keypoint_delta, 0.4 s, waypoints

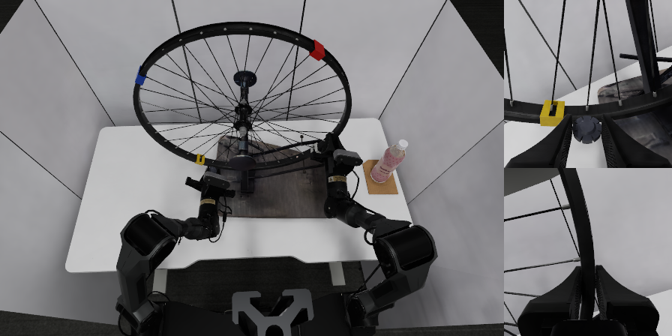R 242 748 536, 2 -13 99, 95 30 2, 13. L -132 888 497, -1 23 97, 90 43 -9, 28. Camera 1035, 0 87 50, 100 0 0

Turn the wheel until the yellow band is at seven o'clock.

R500498503503500500493497500 L497500496479490502530514498
